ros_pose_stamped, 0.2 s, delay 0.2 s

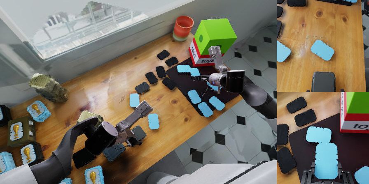R 401 -409 72, 58 -11 -80, -33 -94 -11, 49. L 292 31 91, 1 -43 -90, -97 -21 8, 70. Camera 181 80 772, 37 -21 -90, -48 -88 1
right_pose: {position: {x: 0.4010, y: -0.4095, z: 0.0717}, orientation: {x: 0.933, y: -0.179, z: 0.313, w: 0.001}}
right_gripper: {position: 0.0493}
left_pose: {position: {x: 0.2925, y: 0.0306, z: 0.0907}, orientation: {x: 0.764, y: -0.607, z: 0.142, w: 0.168}}
left_gripper: {position: 0.0701}

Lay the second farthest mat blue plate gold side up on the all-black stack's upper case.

right_pose: {position: {x: 0.3943, y: -0.3549, z: 0.1081}, orientation: {x: 0.917, y: -0.134, z: 0.351, w: -0.131}}
right_gripper: {position: 0.0285}
left_pose: {position: {x: 0.2940, y: 0.0349, z: 0.1319}, orientation: {x: 0.768, y: -0.536, z: 0.204, w: 0.285}}
left_gripper: {position: 0.0706}
